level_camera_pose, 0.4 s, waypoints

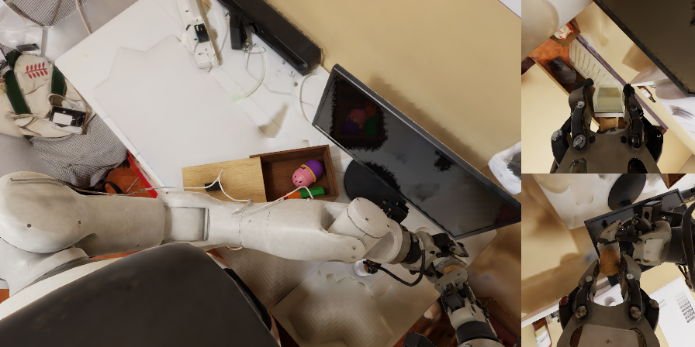R 360 776 13, 16 68 71, -73 -41 55, 35. L 376 821 53, 87 47 -16, 47 -68 56, 48. Camera 1041, 0 96 27, 100 0 0
R590694253516568571427459555035 L594705263587547484547432556048

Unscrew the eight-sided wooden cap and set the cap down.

R590693252516568571427459555000 L594705263587547484548432556005
